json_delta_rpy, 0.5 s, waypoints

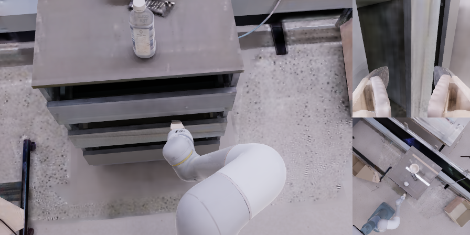R 614 -113 513, 62 -2 -79, -79 1 -62, 62. Camera 137 -60 1708, 41 -4 -91, -11 -99 0

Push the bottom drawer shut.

{"arm": {"position": {"x": 0.1, "y": 2.3, "z": -203.0}, "rotation": {"roll": 0.1, "pitch": 0.2, "yaw": 0.2}, "grip": 0.36}}
